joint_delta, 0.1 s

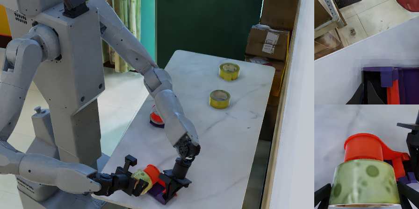R joints -15 -45 19 93 -15 -11 71, 565 -216 83, 12 83 -54, 99 -11 6, 86. L joints 54 3 -57 -51 -8 23 69, 686 -175 31, -6 -54 -84, -99 12 -1, 5. Torso joints -380. Base. Head 0 54. Camera 1333 -1153 1408, -46 64 -62, 81 59 0

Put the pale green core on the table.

R500499499499500501500488 L500500500500500500500495 B500500500
